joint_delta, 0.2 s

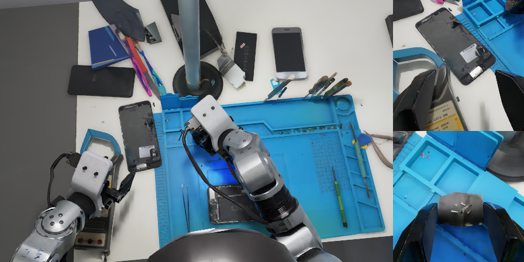R joints -44 1 16 -3 -12 74 27, 330 -3 30, 52 40 -76, 60 -80 -1, 43. L joints 5 54 13 -41 -52 54 -9, 244 167 79, 66 -40 -64, -51 -86 1, 56. Camera 118 26 711, 29 -2 -96, -6 -100 0

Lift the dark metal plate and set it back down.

R495505501499499490496489 L500500500500500500500499
